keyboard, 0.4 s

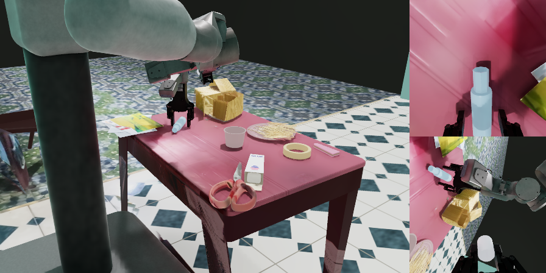R -8 195 972, -10 36 93, -21 -92 33, 22. L -82 415 1189, 0 100 0, -98 0 21, 48. Camera 429, 0 37 93, 100 0 0

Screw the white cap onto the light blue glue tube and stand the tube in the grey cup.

R> x22 L> x48
